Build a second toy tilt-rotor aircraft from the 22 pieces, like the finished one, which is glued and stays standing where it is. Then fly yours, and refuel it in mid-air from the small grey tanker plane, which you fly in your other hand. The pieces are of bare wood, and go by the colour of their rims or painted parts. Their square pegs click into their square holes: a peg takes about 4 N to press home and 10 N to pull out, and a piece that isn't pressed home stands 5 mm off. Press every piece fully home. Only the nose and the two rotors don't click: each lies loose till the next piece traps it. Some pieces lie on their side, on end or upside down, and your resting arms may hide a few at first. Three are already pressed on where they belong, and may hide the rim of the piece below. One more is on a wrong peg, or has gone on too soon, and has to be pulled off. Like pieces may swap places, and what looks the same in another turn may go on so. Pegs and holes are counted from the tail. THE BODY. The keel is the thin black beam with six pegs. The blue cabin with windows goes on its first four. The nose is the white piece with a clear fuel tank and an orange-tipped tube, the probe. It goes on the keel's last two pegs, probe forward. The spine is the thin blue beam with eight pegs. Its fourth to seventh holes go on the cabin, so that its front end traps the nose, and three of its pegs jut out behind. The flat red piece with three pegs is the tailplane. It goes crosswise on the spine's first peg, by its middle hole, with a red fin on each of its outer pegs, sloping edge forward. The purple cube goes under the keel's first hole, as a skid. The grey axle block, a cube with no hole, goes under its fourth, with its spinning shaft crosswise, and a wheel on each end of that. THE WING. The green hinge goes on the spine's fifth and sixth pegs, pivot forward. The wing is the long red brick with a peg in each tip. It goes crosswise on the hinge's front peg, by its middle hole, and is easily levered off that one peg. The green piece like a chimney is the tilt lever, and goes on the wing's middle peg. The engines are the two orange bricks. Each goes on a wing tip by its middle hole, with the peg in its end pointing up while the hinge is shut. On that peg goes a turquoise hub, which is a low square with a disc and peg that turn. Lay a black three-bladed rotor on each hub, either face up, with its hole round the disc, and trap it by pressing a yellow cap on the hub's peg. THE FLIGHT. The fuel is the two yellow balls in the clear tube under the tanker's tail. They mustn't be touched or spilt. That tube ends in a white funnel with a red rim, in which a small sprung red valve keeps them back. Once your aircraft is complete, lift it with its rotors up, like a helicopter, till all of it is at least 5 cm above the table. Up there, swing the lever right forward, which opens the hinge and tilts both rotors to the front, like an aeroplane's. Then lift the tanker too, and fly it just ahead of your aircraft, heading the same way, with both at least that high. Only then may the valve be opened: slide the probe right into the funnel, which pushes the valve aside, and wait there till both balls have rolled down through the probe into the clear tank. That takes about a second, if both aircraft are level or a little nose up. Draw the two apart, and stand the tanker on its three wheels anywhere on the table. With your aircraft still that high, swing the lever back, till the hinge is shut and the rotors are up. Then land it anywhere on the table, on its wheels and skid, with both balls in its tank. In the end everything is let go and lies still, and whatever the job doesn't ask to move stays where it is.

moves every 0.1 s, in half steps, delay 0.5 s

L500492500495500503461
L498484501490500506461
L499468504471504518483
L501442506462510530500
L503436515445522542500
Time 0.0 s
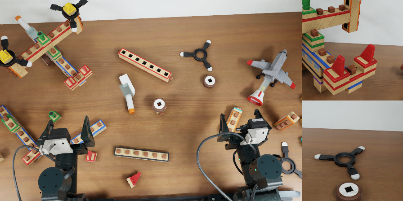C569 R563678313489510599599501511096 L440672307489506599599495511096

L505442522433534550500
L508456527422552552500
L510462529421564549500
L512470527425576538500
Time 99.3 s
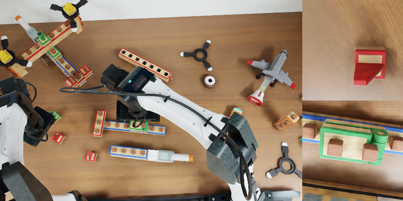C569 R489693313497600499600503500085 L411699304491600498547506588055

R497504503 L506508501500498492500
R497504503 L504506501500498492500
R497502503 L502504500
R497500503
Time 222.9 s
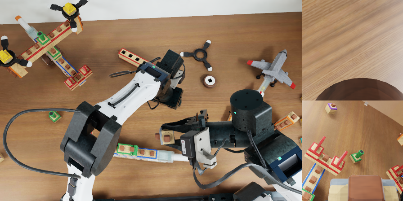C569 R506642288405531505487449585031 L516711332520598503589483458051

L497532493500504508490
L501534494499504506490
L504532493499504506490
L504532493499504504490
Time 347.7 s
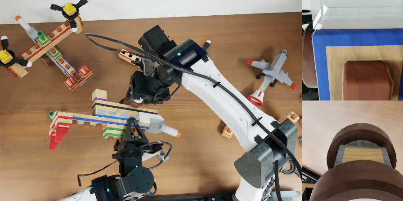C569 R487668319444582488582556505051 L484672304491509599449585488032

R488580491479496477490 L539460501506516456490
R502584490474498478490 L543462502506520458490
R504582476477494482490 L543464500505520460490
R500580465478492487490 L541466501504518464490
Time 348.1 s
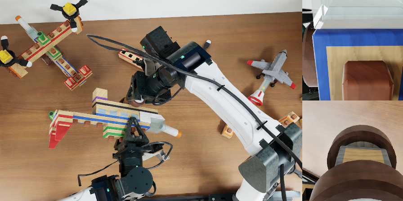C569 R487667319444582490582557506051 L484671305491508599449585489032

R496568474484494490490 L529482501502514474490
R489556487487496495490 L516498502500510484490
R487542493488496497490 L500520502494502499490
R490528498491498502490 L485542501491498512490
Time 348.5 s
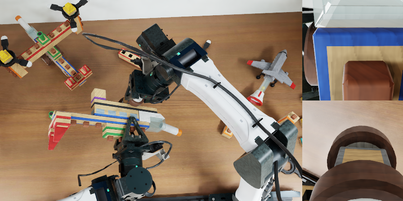C569 R487667319446584489584554504051 L485670305492507599452587490032

R490530498492498500490 L480546499490496518490
R488530497492498500490 L474550498488494526490
R488530497492498500490 L476544496490496524490
R486534497490496500490 L478538497493496521490
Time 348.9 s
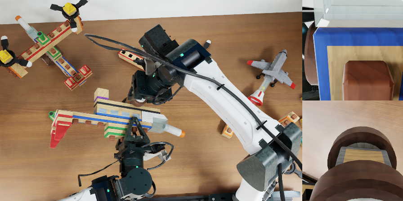C569 R489666319447584491584553505051 L486670304494507600453588491032

R487534495490496500490 L480536497493498519490
R486534497490496500490 L482534498494498517490
R486534497490496500490 L482534498494498517490
R486532497490496500490 L482534498494498517490
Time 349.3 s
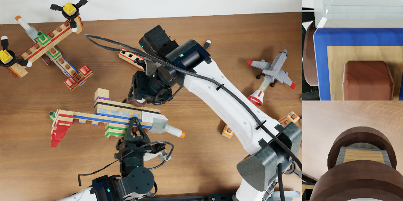C569 R489667319448585491585553505051 L486670304494509599454588489032

R486534497490496500490 L482534498494498517490
R486534497490496500490 L482534498494498517490
R489530495492498500490 L484534498494498517490
R491530496492498500490 L486532499494498515490
R491528494492498498490 L486530497495500513490
R493526494492498498490 L488526497495500513490
R493522496492498498490 L490524498497500514490
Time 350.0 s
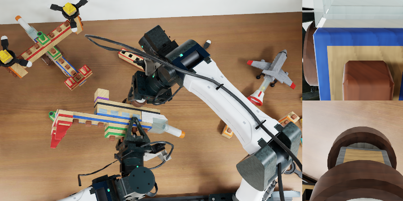C569 R489668319447584490584553504051 L486671304493509599453588488032

R495516497 L492518498497498512490
R499510498 L494512501498500510490
R500504498 L498506501498500510490
R500504498 L498506500498500508490
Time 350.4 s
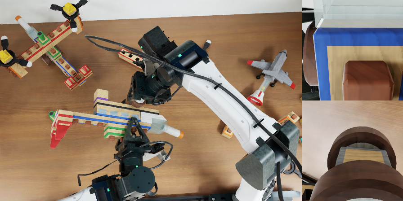C569 R488669319447584488584554504051 L485672304493510599452587488032

R500504498 L498506500498500508490
L498504500500500508490
hold
R502496500
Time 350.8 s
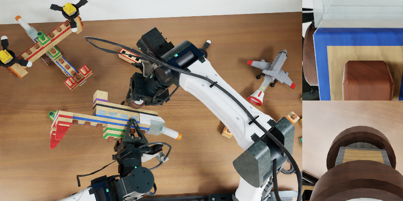C569 R487671319447584486584554503051 L484674304493511599451586487032

R502496500
R500496500
R500496500
R500496500
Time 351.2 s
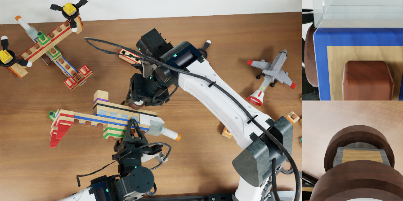C569 R487672318448584486585553503051 L484674304493511599449585487032

R500496500
hold
R500496500502500500526
R500496500502500500526
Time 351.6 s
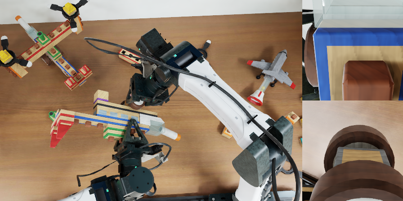C569 R487672318448584486585553503051 L484674304493511599449585487032

R500496500502500500521
R502496500 L498504500
R501496502 L498504500
R502496500 L498504500
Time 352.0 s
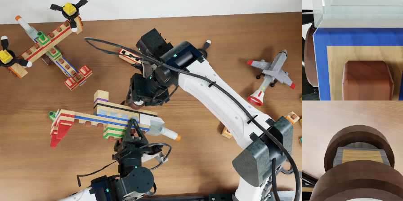C569 R487672318448584486585553503052 L484674304493511599448585487032

R508482510501502504500 L498504500
R512472517503504505500 L498504500
R523444526504504507500 L498504500
R532416538508504508500 L498502500
R531418532508500508500
R527440515504496507500
R519470498497494503500
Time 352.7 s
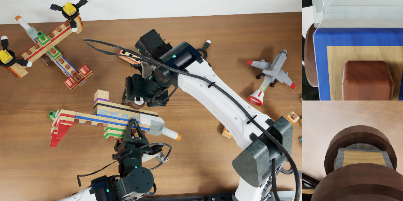C569 R487672318448584486585553503075 L485674304494511599449585488032

R512484495495494503500
R502486499499496506500
R497484503501496506500
R497484505501498506500
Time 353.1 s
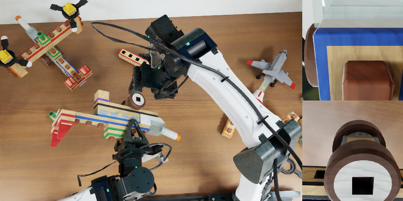C569 R494662321448585488585552501075 L485674304493511599448584487032

R497482505503498507500
R497484505502498509500
R497482505502498509500
R499484504501498506500
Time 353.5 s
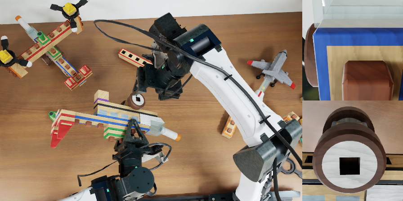C569 R495662320450585485586550501075 L485674304493511599448584487032

R499488504
hold
hold
hold
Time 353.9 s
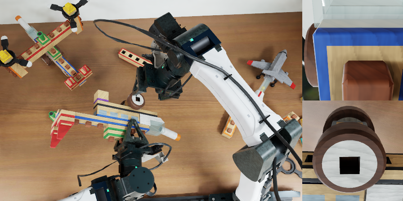C569 R495661320450585485586551502075 L484674304493511599448584487032

hold
hold
hold
R504488507504502501500
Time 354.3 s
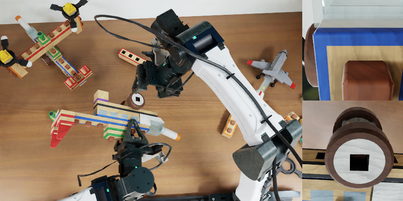C569 R495659320448584485585553503075 L484674304493511599448584487032

R511476515505502503500
R542476512508506500500
R573482505509508496500
R614488496517512490500 L506496510498498500490
R644488491528512484500 L514490518
R660496490542512479500 L541478545489500493490
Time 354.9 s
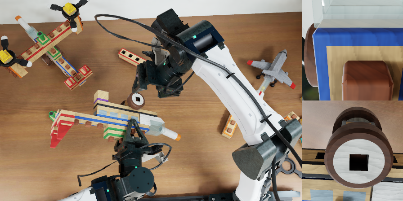C569 R495659321448584485585553503075 L484674304493511599448585487032

R667510490548512472500 L564466567483504486490
R663528479543510465500 L585476592467506474490
R658538474540510462500 L598492605454510467490
R635542474534506461500 L592520606439506455490
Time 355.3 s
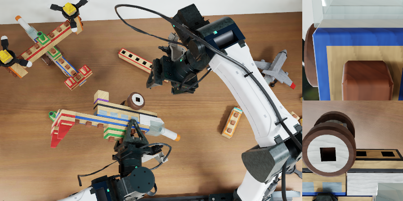C569 R508657323448585491585552498075 L485675304493512599446583486032

R615540476530504462500 L585538600426500446490
R584532483522500466500 L562550578416486437490
R565526486515500471500 L549556563411474432490
R543518494511498478500 L533548533413460432490
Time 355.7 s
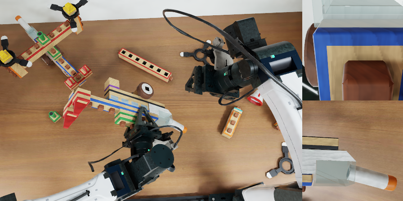C569 R533657321456589515590544501075 L492674315490526596444578473032

R530516497508498483500 L526542512415452435490
R521512497505500487500 L523528491423448441490
R515510495502500490500 L520520484430448447490
R514510495502502492500 L518520475440452457490
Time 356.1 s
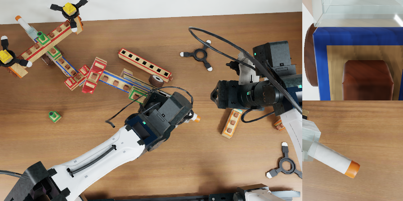C569 R549661318470591530595530504075 L500683329491567574456564437032

R512510495502502492500 L515526471447458465490
R512510495502504492500 L516534467459468474490
R512510495502504492500 L517536463466478478490
R508508494501502494500 L517532473477486482490
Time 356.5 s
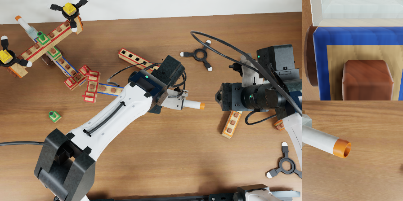C569 R552662318474591533597525507075 L499691330494594532489531406032

R505504495 L511534478483490486490
L506536485488494489490
L505536489490494491490
L501534488489496493490
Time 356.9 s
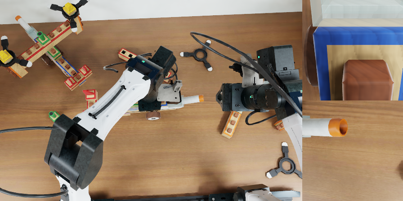C569 R553662318475591533597524507075 L499696326501600508511508401032

L502532490490496491490
L504526493492496492490
L505518495492498490490
L505512495492498490490
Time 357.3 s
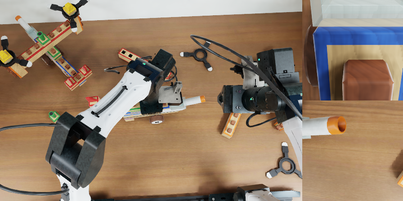C569 R554663318478591534597521506075 L501700325504600505514504401032

L504512493492498492490
L502512492492498492490
L502512492492498492490
L500512490489498493490
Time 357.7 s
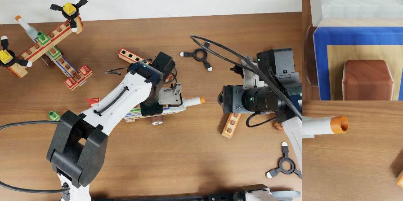C569 R554663318478592534598521506075 L501703325505600506515505401032

L500512490489498493490
L500512490491498494490
L500508490495500497490
L502504492
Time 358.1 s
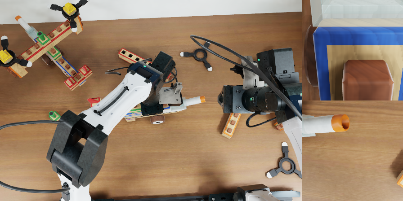C569 R554663318478592534598521506075 L501703326505600506515505401032

L502504492
L502504492
L502504492
L501504494
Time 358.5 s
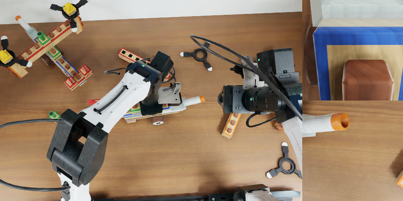C569 R554663318478592534598521506075 L501704325507600504516502401032

L501504494
L501504494
L501504494
L501504494
L501504494
L501504494496500499524
L501504494496500499524
L501502496498500500520
L498494510
L495494511505498505500
L495496513505498505500
L497480522511498505500
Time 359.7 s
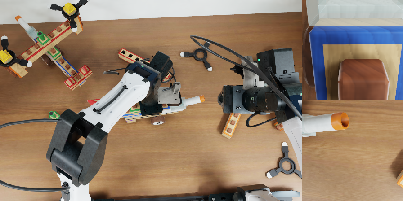C569 R554663318478592534598521506075 L501704324509600502516500401044

L500466527514498503500
L505436530515498499500
L507412530515498497500
L507398524515498495500
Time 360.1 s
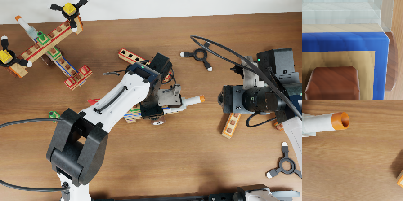C569 R554663318478592534598521506075 L502705323511599500516498401055

L502396517513498497500
L497412505509498498500
L495426503509498498500
L492448498506498499500
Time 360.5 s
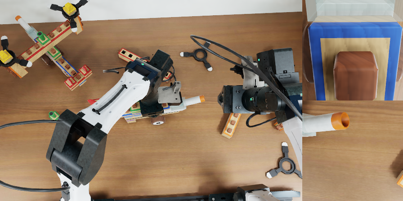C569 R554663318478592534598521506075 L502701325509600502516501401055

L493458496506498499500
L496464501507498497500
L499464506509498496500
L500464508512500495500
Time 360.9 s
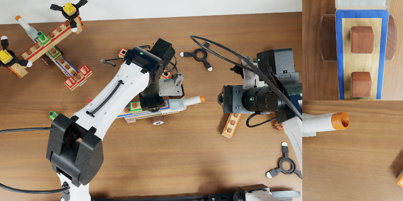C569 R554663318478592534598521506075 L501689325507600501516500401055

L500464508512500495500
L501464506511500496500
L501464506509500496500
L500470508509500496500
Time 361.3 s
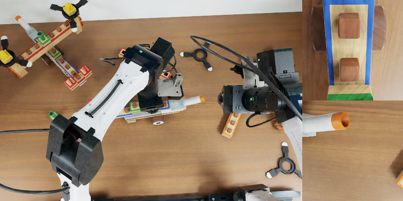C569 R554663318478592534598521506075 L500689324506600499516498401055

L501482504507500497500
L500494502
hold
hold
hold
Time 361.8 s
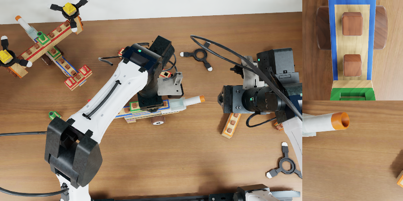C569 R554663318478592534598521506075 L500685325508600503516501401055

R494500509500496500482 L503490505502500499500
R488500518498492500482 L506478510505500497500
R473498543500482498491 L486468507505492497500
R459492568505470497500 L463466500502486499500
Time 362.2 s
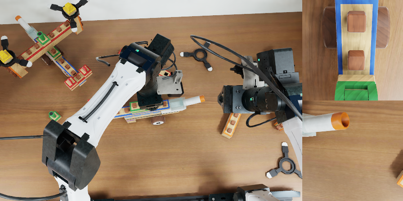C569 R554663318478591534598521506075 L500684325508600504516503401055

R439486594511454496500 L429462496503470497500
R426486606515444497500 L404456498505456495500
R410494610517436498500 L394462489506446493500
R403502609519430498500 L395472484503442495500
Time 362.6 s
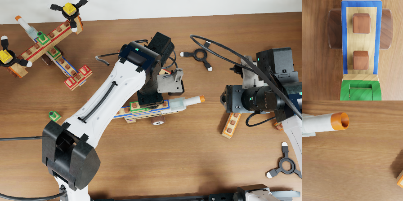C569 R554664319478592532598521507058 L501682326509599506516504401055

R396510603521428497500 L413486477499446494500
R393516598521428497500 L428496481499450496500
R395524586521430499500 L452506485497462495500
R399526579521434499500 L468510488497470497500
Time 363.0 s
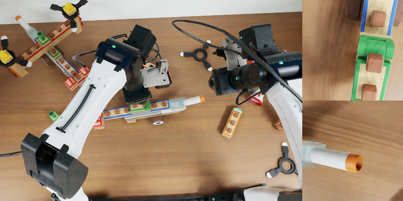C569 R544665336474592530594517530058 L487672327511599513535509407055

R412524561520440501500 L483514494497478497500
R421520549518446502500 L492516498496484499500
R439512533516458504500 L496516499496490499500
R451506525514466503500 L496518499496494499500
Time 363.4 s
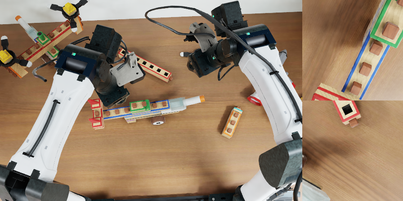C569 R529669353467590528578510561058 L474667324510598519558510419055

R464498514509476504500 L496518499496496499500
R471494512507480504500 L496516499
R475494509505486505500 L498512500
R478496507503490505500 L500508500
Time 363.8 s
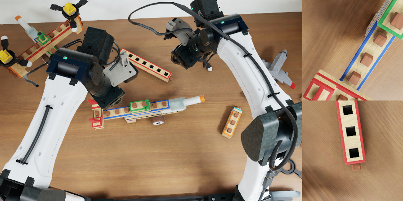C569 R518675362461588526560503580058 L472666324509598520564509424055

R478498505501492506500 L500506500
R478498505501492506500 L502504500
R483500502501494504500
R490498500
